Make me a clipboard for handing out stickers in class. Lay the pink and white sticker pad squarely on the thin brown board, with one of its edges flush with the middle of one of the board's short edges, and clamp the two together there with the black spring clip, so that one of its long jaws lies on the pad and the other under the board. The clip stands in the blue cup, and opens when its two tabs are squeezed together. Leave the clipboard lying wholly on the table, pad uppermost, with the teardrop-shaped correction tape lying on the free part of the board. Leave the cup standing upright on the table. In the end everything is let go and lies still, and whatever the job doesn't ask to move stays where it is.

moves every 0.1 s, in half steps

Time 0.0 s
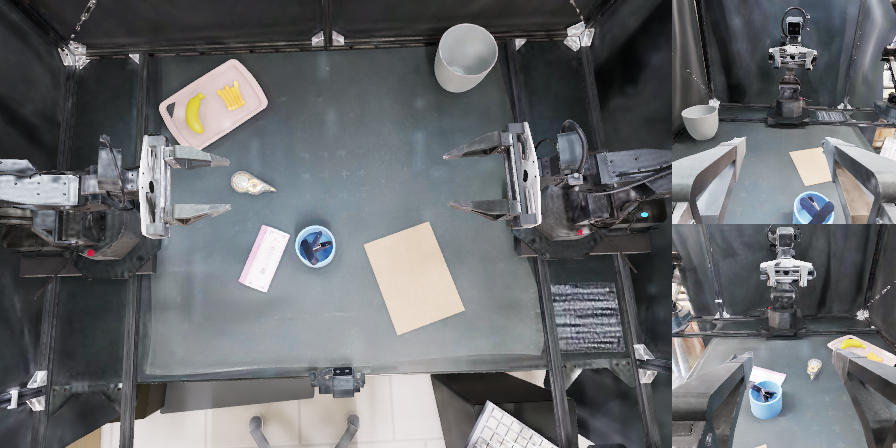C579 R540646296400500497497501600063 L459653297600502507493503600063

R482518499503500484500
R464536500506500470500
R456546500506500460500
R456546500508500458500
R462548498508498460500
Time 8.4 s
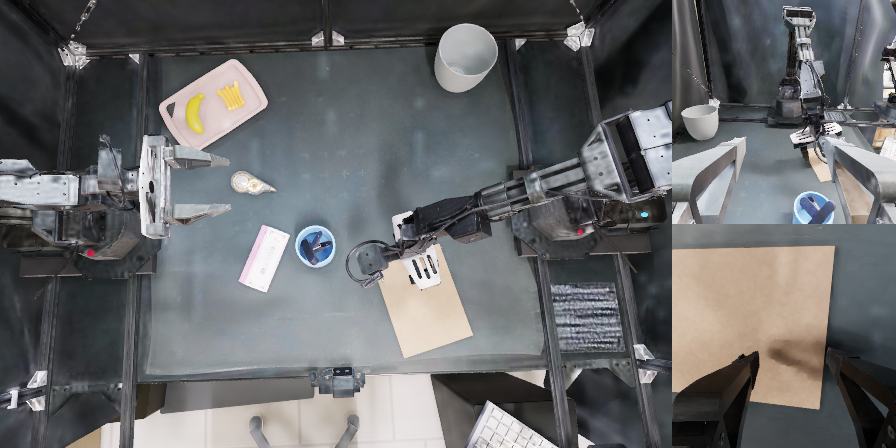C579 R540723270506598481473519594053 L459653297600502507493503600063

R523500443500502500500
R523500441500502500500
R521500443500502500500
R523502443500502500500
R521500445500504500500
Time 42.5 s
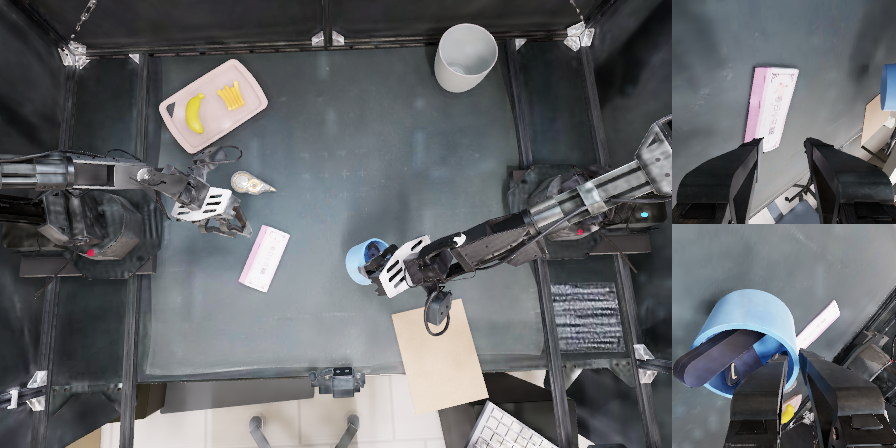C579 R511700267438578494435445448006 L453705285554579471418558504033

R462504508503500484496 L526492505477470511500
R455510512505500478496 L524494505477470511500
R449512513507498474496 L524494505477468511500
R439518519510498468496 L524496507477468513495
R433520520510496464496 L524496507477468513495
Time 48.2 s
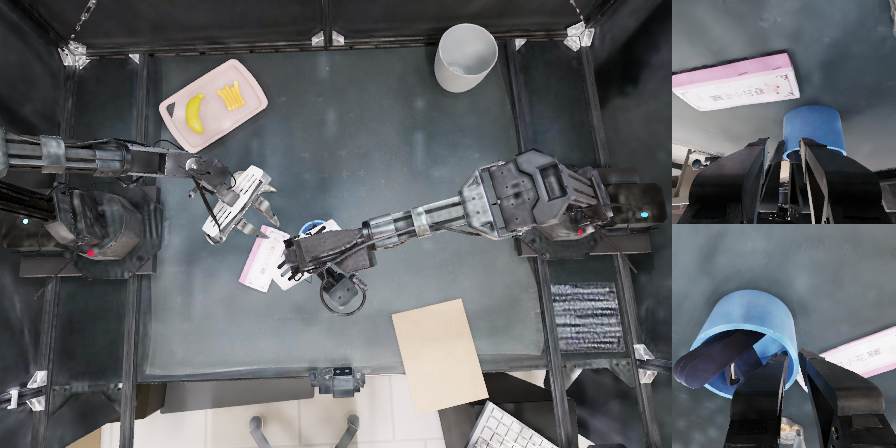C579 R484716277490599510425499434006 L467708286548581467443500418024

R500506500
R500504500
R500506500
R500506502
R502506498
hold
R500504500
R502504500
R500504500
R502504500
hold
R500504500
R500504502
hold
R500504500
R500504500500500500514
R502504500500500500510
R502502500500498500506
R500494498
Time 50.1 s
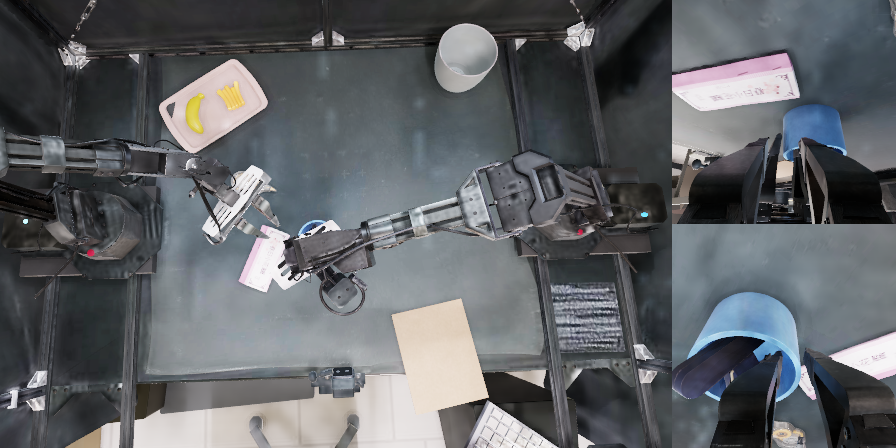C579 R484717278491599511424500435015 L467708286548581467443500418024

R500490498
R500492498
R498492498
R498490498
R498490498
R498490498
R498492500
R498492500
R500496500
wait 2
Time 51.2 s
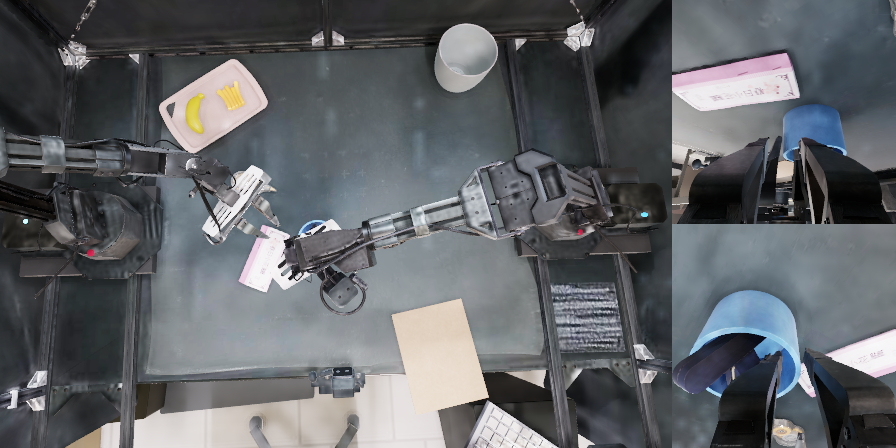C579 R484717278491599510425500434015 L467708286548581467443500418024

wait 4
R500478498 L499500520516506497500
R500456498 L500500540531512492500
R500434500500508504500 L503502554539516490500
R500424500498516508500 L503504558543516490500
R502432502497528510500 L503504562543518490500
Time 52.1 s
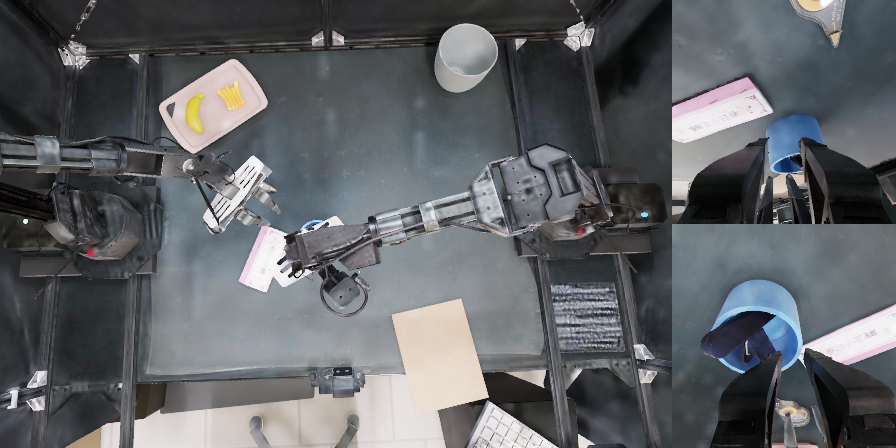C579 R485707278490599511420498440015 L467709294550584481436521426024

R506440502497536510500 L503504562543520490500
R508454504498540508500 L505502562542518492495
R512462505500542508500 L507502560544518492495
R514470503500542506506 L509500559544520492500
R516474503500540506506 L509500559544522494500
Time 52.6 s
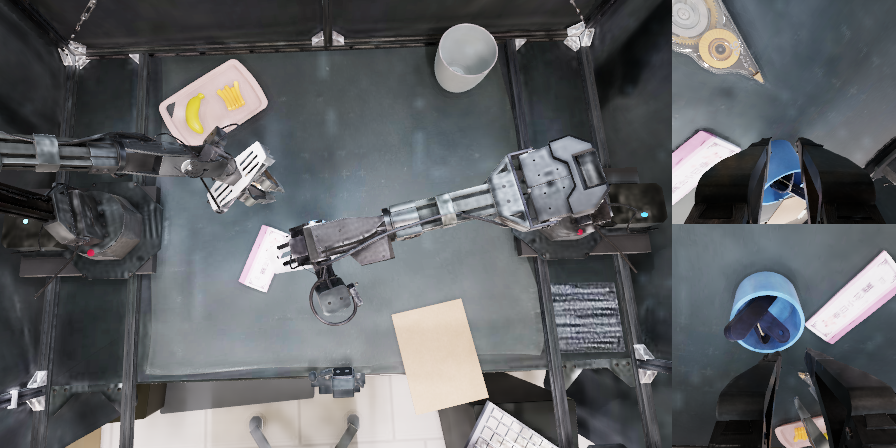C579 R487697279487598512405492469019 L469709307554584500429546446020

R516480501500540506505 L507500556542524494500
R516484499500540504500 L511500555542524496500
R516486499500540504500 L513498551542524496500
R516488499500542504500 L515496547542524496500
R516492501500542504505 L520492545542526494500
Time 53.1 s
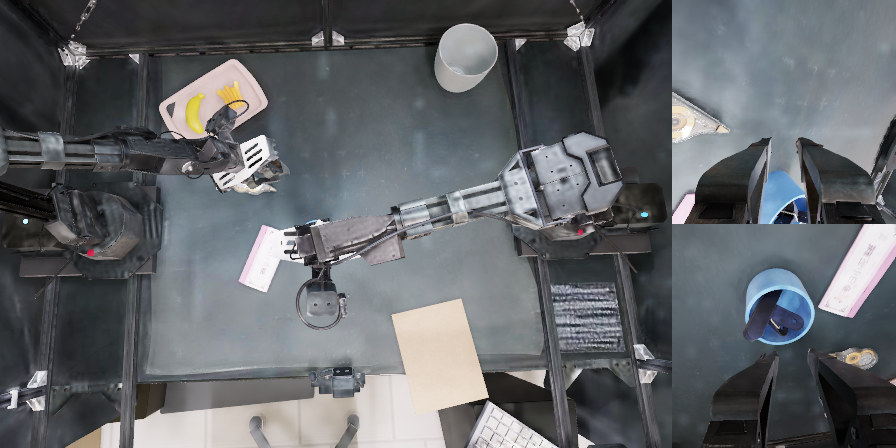C579 R490694280489598515401488502023 L472709317559579515424561476020

R516496501500540504505 L522490545540526494500
R516498501500540504500 L524488541540528494495
R516500501502540502500 L526488537540528494495
R516502499502542502500 L528486534540528494500
R516506497502542502500 L528484530540530494500
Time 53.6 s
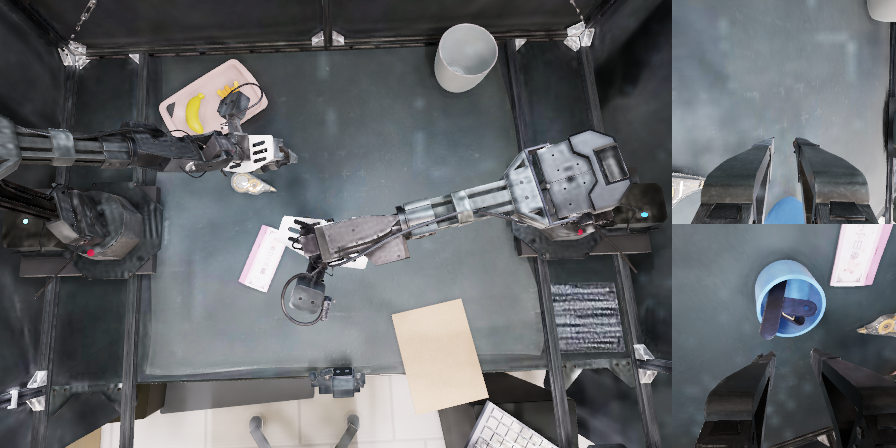C579 R493693282492598519407486535026 L477707325566571524426566509015

R516512499504540500506 L529482526540530494500
R514516501504540500506 L529482522538532494500
R516530499506540498505 L531484516538532494500
R514544501508540496500 L531484514538532494500
R510540497506524494500 L532482508536532492500
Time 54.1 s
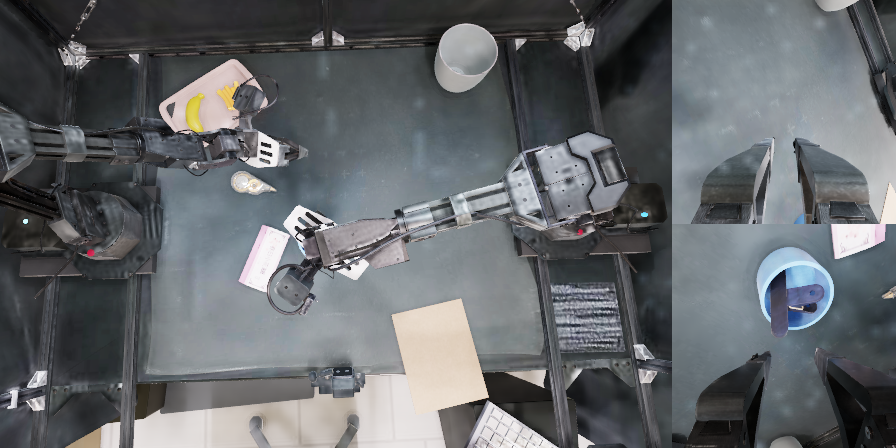C579 R496696283497597523423484562033 L483704328575562525434562543015

R506534496504510494500 L532484504536534492500
R504524498502502494500 L530484500536534492495
R500522496 L528484496535536492495
R500520496 L529486490535536492500
R500522496 L527486487535536492500
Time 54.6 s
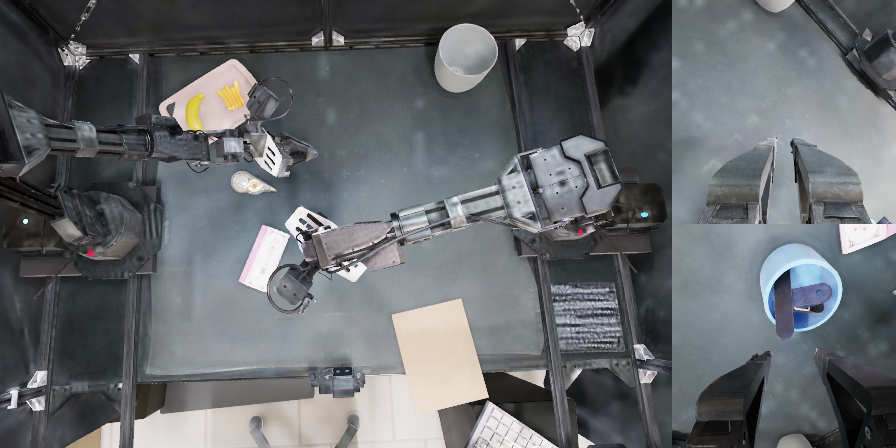C579 R497698283500597524424485564033 L488701327583552519452551571011

R498512496 L525488479533536492500
R498506496 L525488477531536490500
R496502498 L522490473531538490500
L520490471531538490500
L516492467529540490500
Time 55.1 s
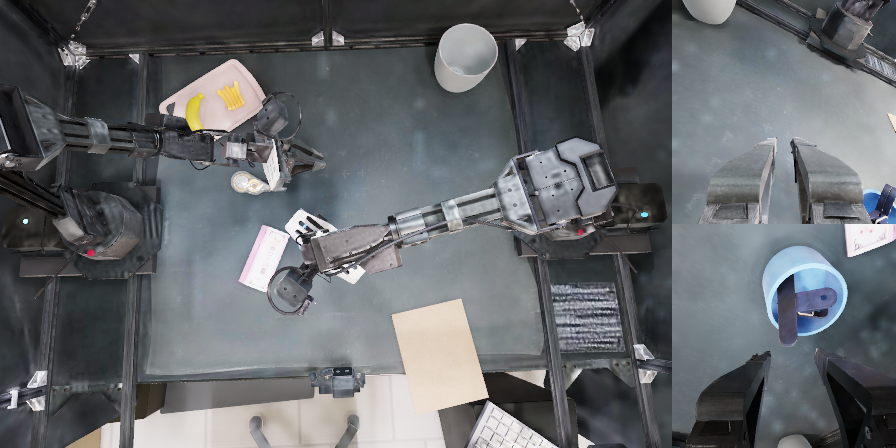C579 R497700282501597524424485563033 L493700322589545506475537589011

L514494465527540489500
L508496460525540489500
L506500458525540489500
L501500452523542487500
L497504452521542487500
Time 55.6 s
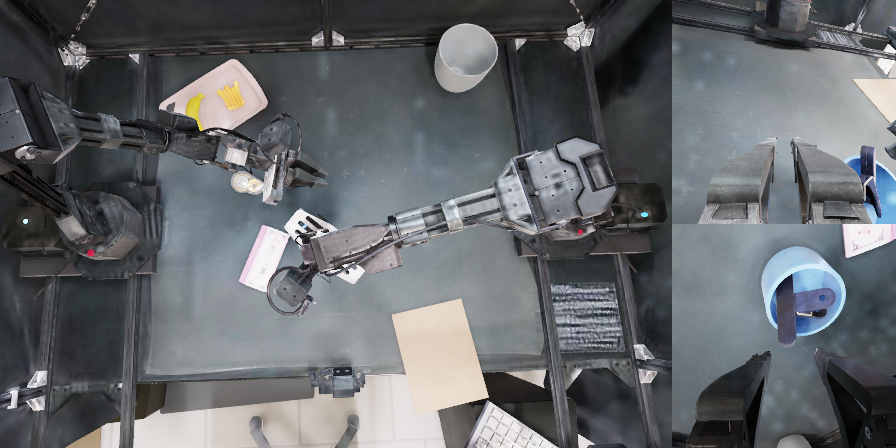C579 R496699282501597524424485563033 L495700313591539486506521597011

L493504450519542487500
L489504449517542489500
L483510447515542489495
L479510447515544487495
L473512450511542489500
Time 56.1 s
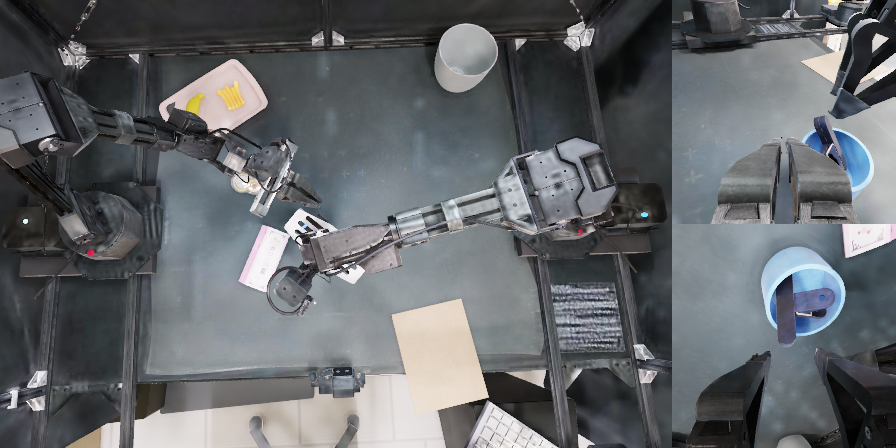C579 R496699282501597524424485563033 L492702300584535458542507591002

L472512454509538490500
L476510467506530492500
L479508473502524492496
L483508479500518494500
L485508483500514496500
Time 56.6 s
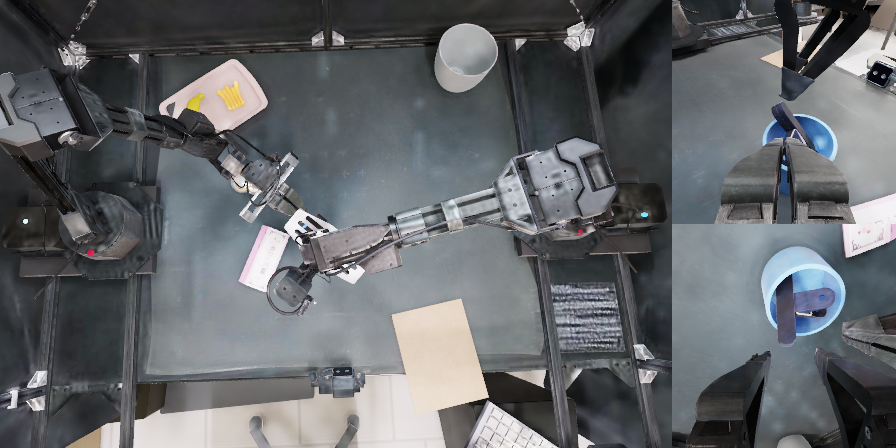C579 R496699282501597524424485563033 L487705292575533443559503580000

L487506487500512496500
L489504489500512496500
L489506489500510496500
L489504489500510496500
L489506489500510496500
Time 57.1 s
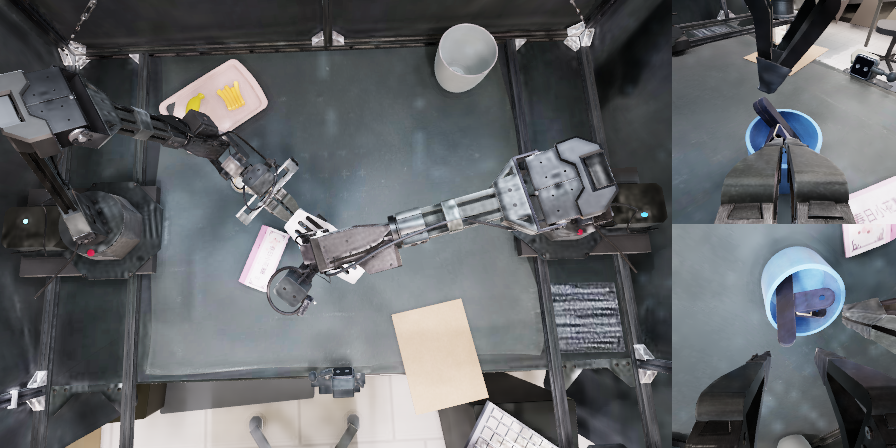C579 R496699282501597524424485563033 L485707289571532437566502575000

L492502494500506498500
L496498500
hold
L498496502
hold
hold
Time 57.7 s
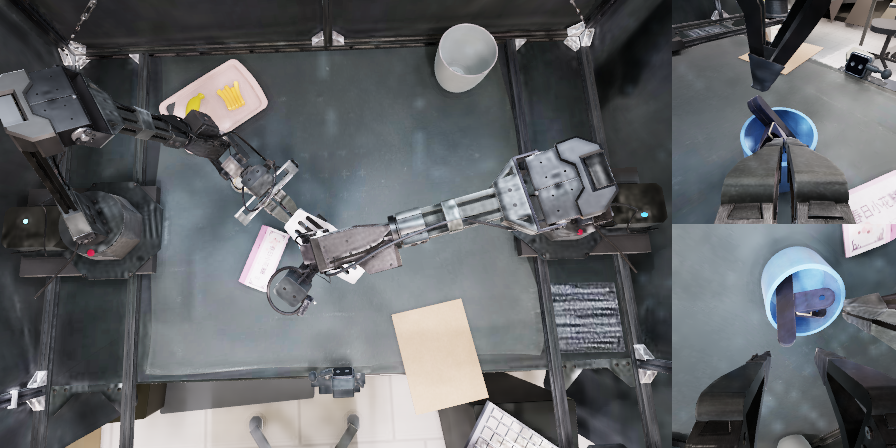C579 R496699282501597524424485563033 L484707289570532436567501574000

hold
hold
hold
hold
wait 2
R500518502 L502508502500504498500
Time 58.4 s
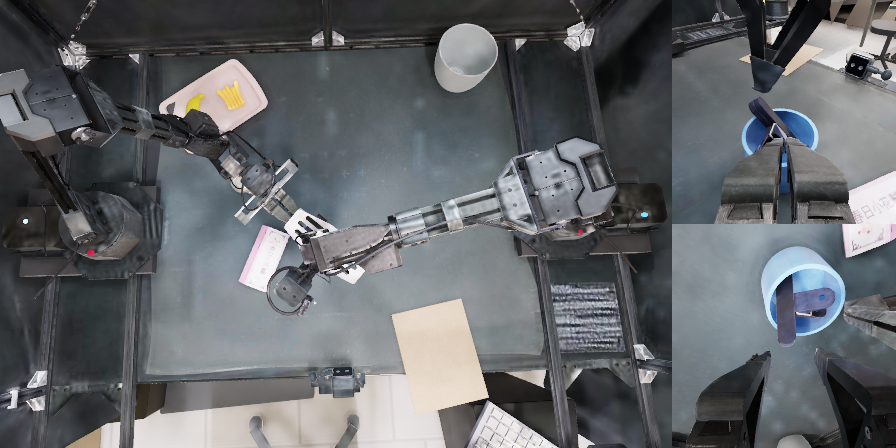C579 R496699282500597524424485563033 L484707289570531436567501574000

R500530500 L504516506500506498500
R502532502 L506518508
R506530504 L506516506
R508528504 L504516502
R508522502 L504512500
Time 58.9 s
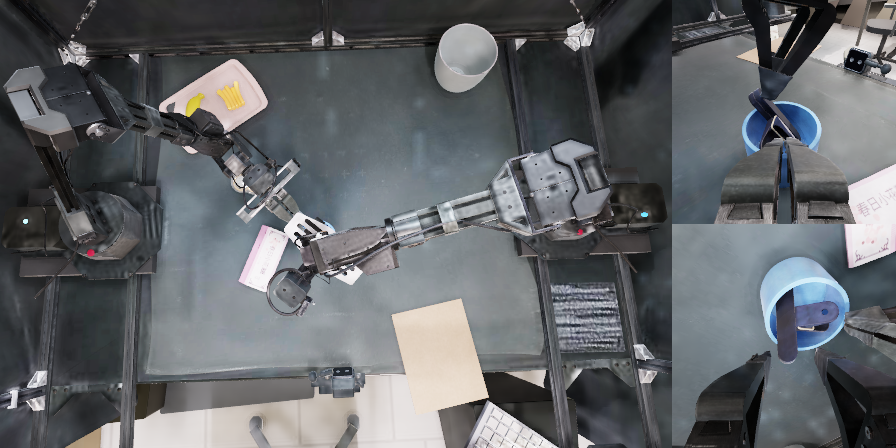C579 R495704282499597524424484563033 L485709290569531434569500572000

R508522502 L504510502
R508520502 L504514502
R510520505 L502514500
R510522505 L502514500
R508524504 L502512502
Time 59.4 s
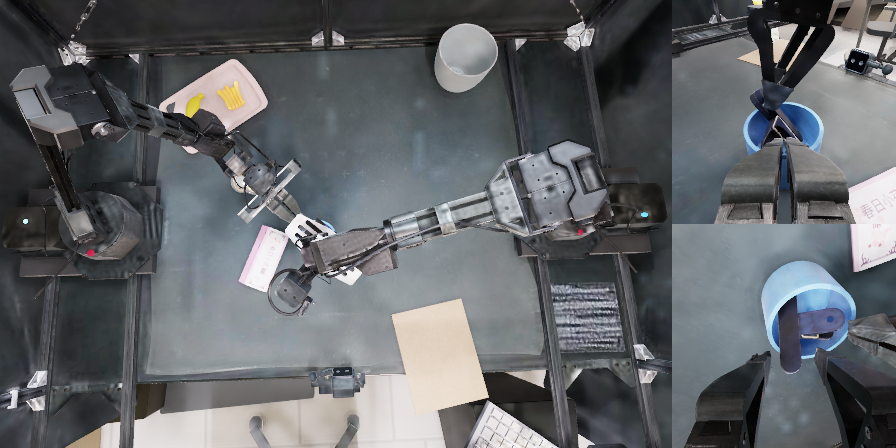C579 R495707282499597524424484563033 L485710290569529434569500573000

R508522502 L500512500
R508516502 L500512502
R508512502 L500512502
R510510505 L500510500
R510508505 L498508500
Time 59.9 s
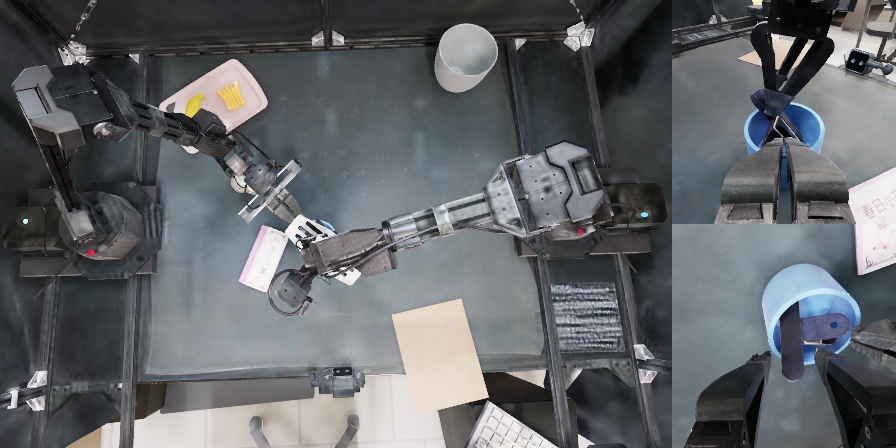C579 R495709282499597524424484563033 L485710290569529434569500572000

R508506504 L500508500
R506504502 L498510500
R504502502 L498508500
L500508500
L498508500
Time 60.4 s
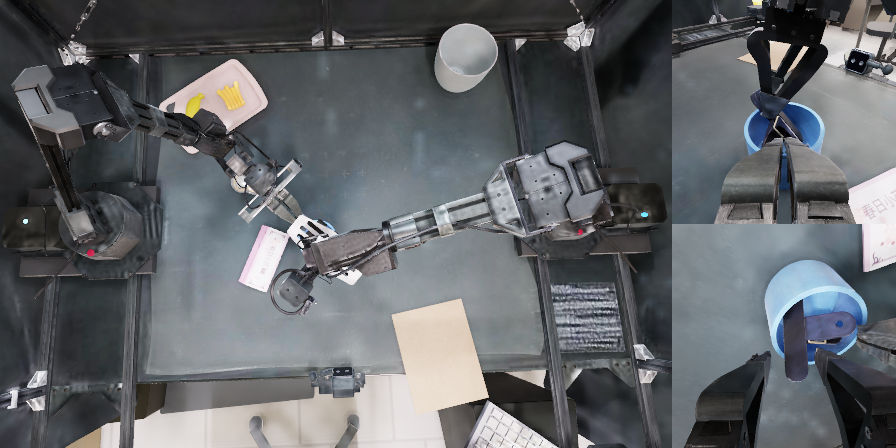C579 R496710282501597524424485563033 L485710290569529434569500572000

L500508500
L500508500
L500508500
L498510500
L498510500
L498510500
L498508500
R500498500500500500492 L498510500
R498498500500500500492 L498508500
R498498502500500500488 L498508498
R498498502500500500492 L498508498
R496498500500500500488 L498508500
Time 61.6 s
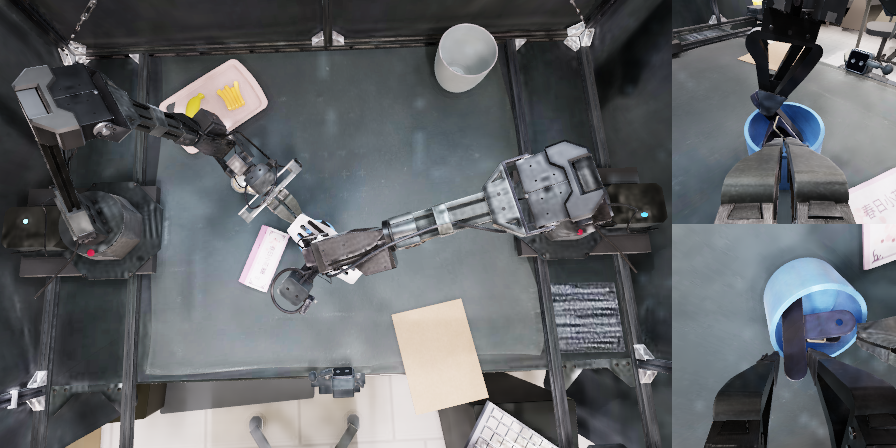C579 R496710283501597524424485563020 L485710290569529434569500572000

R496498498500498502491 L498508500
R496498496498498502489 L498508500
R496500500498500500489 L498508500
R496498500500500500484 L498508500
R496498500500500502484 L498508500
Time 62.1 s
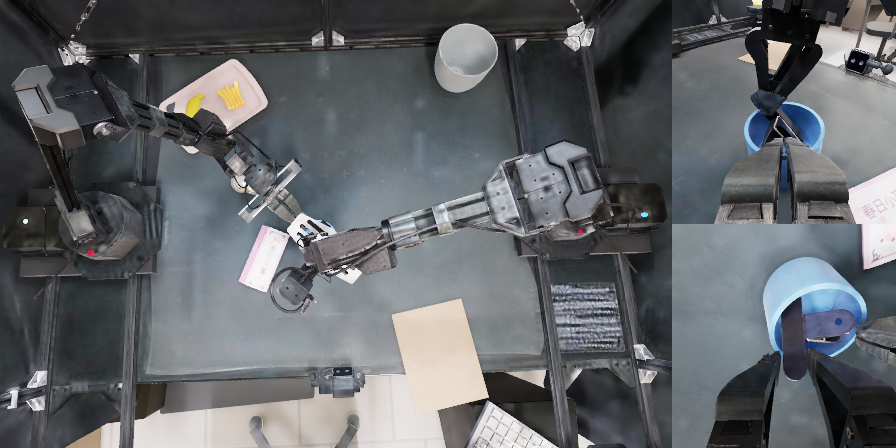C579 R496710283501597524424485563018 L485710290569529434569500572000

R496498498500500502484 L498508500
R496498498 L498508500
L498508500
L498508500
R496494500 L498508500
R498492500 L498508500
R496484500 L500508500
R496478500 L498508500
R502472500 L498508500
R506468502 L498508498
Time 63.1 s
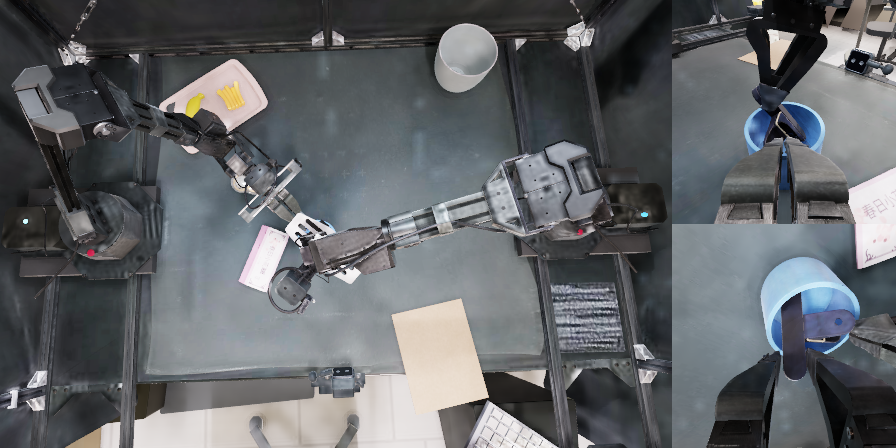C579 R496708283501597524424485563018 L485710290569529434569500572000

R504472500 L498508500
R504476502 L498508500
R502482502 L498508498
R502484500 L498508500
R502484500 L500508500
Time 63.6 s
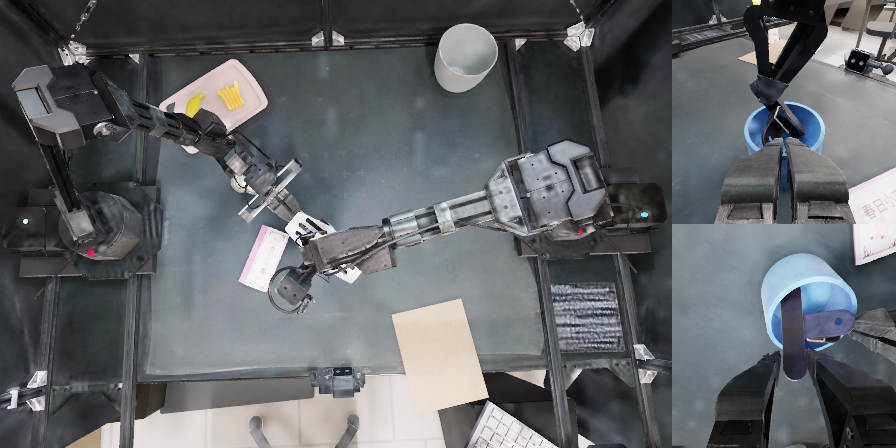C579 R496706283501597524424485563018 L485710290569529434569500572000

R502484500 L498508498
R500488498 L498508500
R500494500 L498510500
L498508500
L498508500
L498510500
L498508500
L498508500
R506470504 L498508500
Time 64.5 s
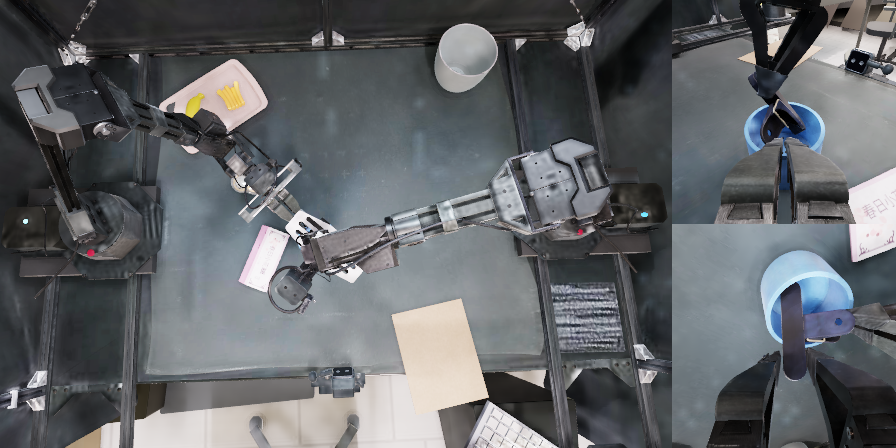C579 R496704283501597524424485563018 L485710290569529434569500572000

R512442509 L498508500
R510448509 L498508500
R512448507504506508490 L500500500
R514444503509512515490 L500492498
R522450495515520523490 L487482509
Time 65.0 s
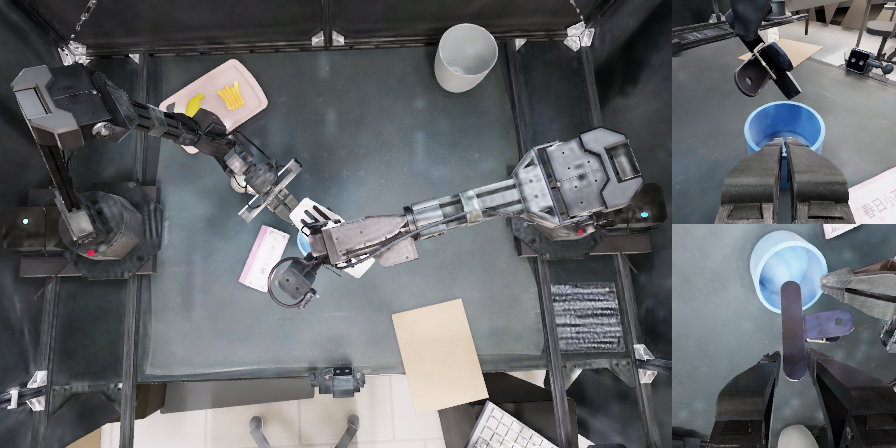C579 R498690285495596527429477567018 L485710290569530434569500572000

R529466488519522527490 L475472523
R531482482518522529490 L471456508506498504514
R531488484518522531490 L473442488514494505508
R529494488516520533490 L471452452519490513511
R529496488516518535490 L468470430523486521506
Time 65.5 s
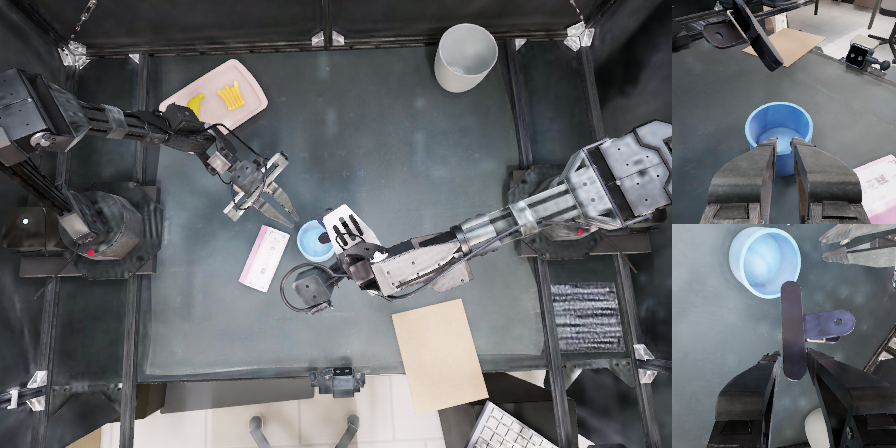C579 R503684283480590539450456575018 L480703291570539440566498575010

R529502486514516537490 L458490426521482525514
R529506482512514537490 L452502435519478525510
R529506480508510538490 L442518455515474527514
R529508478506508540490 L438526465513472527510
R532514474502504540490 L433538476511472527513
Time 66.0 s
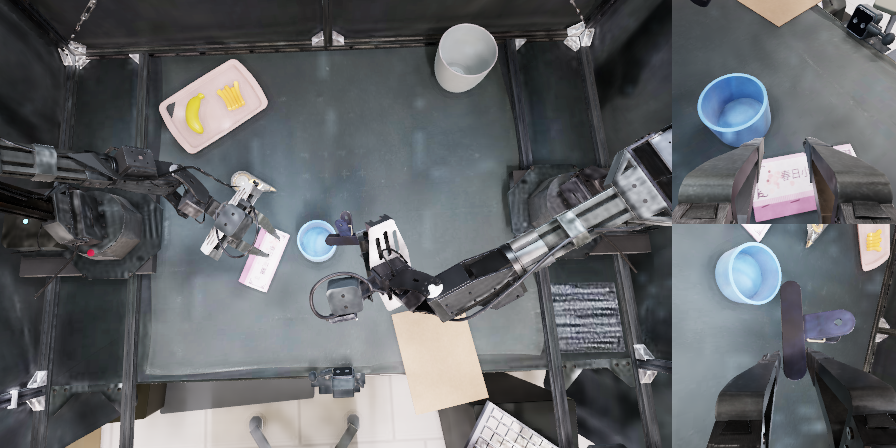C579 R509681279457576548481440578018 L468706280567564462550499586034

R532518470500500540490 L433544484511474527509
R534524466494496540490 L436556492510476531511
R536530464492494538490 L444564499510478531507
R526528473495494524490 L462548498507488522500
R534534470493490522490 L476528497501494512500
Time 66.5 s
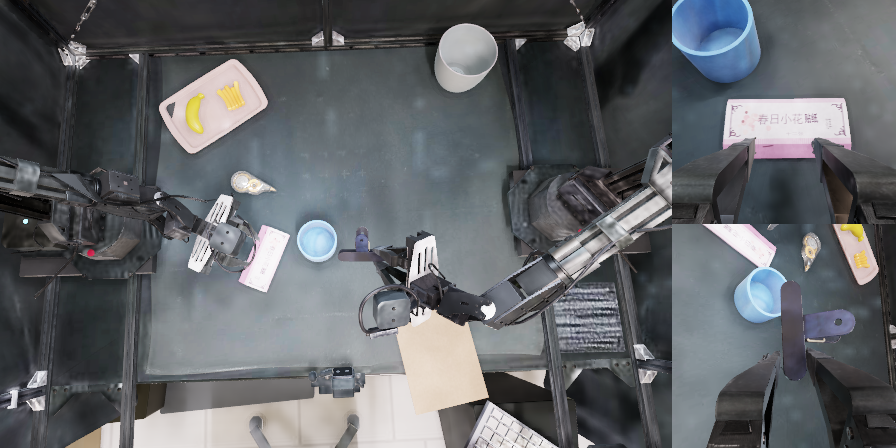C579 R515682272437565543497444582018 L457716279559578477537499593046

R542544466487488525490 L488512495
R554554457481484523490 L490508493
R561560453479478519490 L494506494
R550554467485482511490 L492506492
R552558471488482505490 L492506494
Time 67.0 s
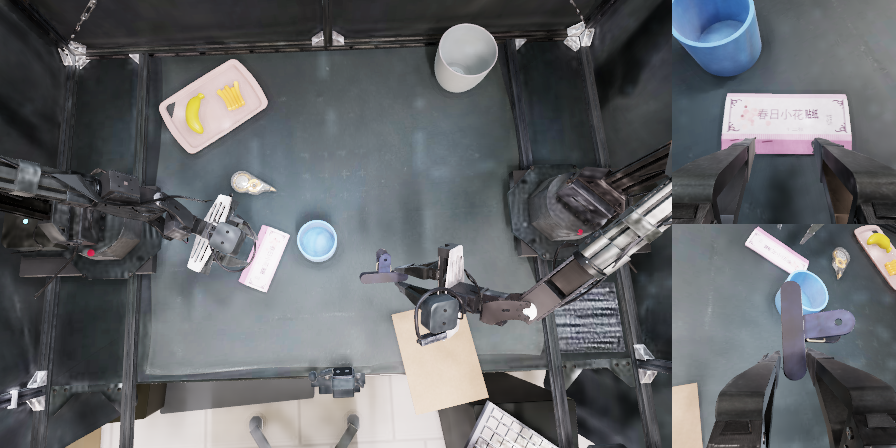C579 R525688263422558525500460592018 L456717280558579478535500594046

R557566475488484501490 L496502494
R564574473486480499490 L496502496
R545556482494486498490
R547560491498486494490
R555570491496486492490
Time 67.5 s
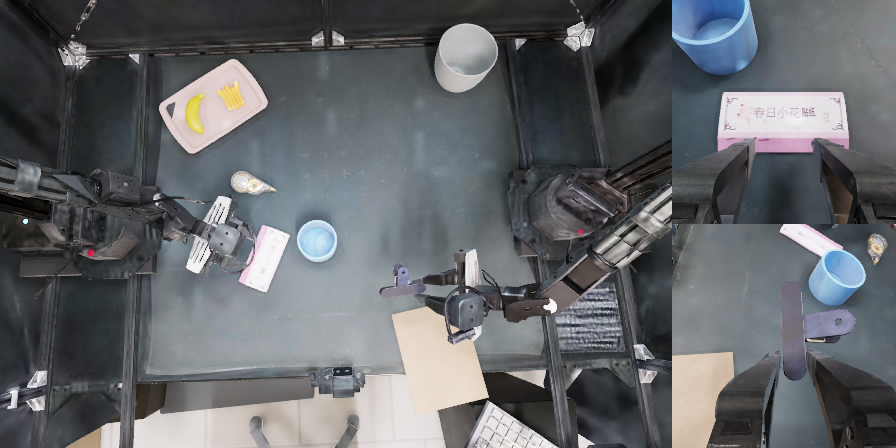C579 R535697258419558510492473596018 L455718279557579477536501593046

R563576491495486490490
R552566495499488490490
R544564502505490488490
R538564506507492486490
R536564510509494486490
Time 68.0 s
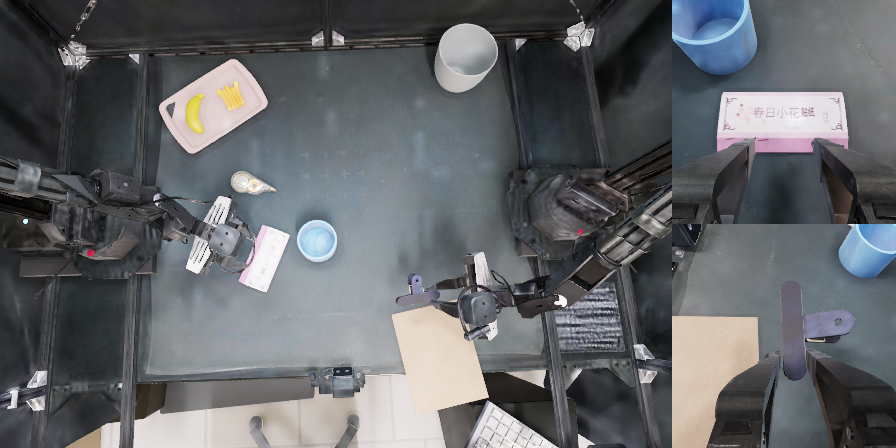C579 R544706255422562499484482597018 L455718279557579477536501593046

R534558510509494488490
R529554512511494489490
R525546511511494491490
R523544513510496493490
R525544513511496491490
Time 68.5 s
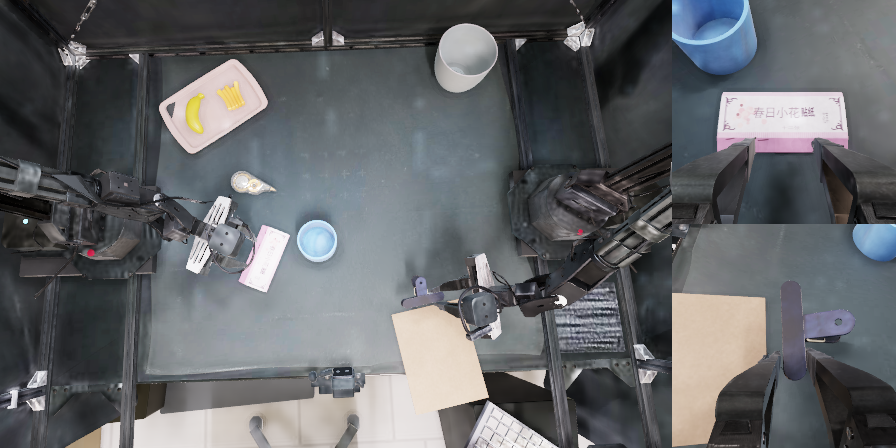C579 R547711254424565497481482597018 L455718279557579477536501593046

R525544513511496491490
R523544515510496493490
R521538515510496493490
R517532517510498495490
R515528517510498495490
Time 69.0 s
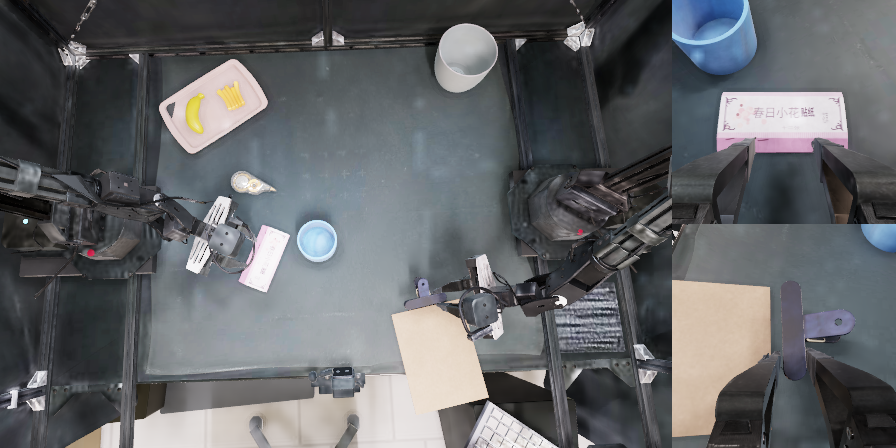C579 R549713254425566496480483596018 L455718279557579477536501593046

R513528519510498495490
R513528517510498495490
R513528517510500495490
R509520513506500496490
R506512508
R502506506
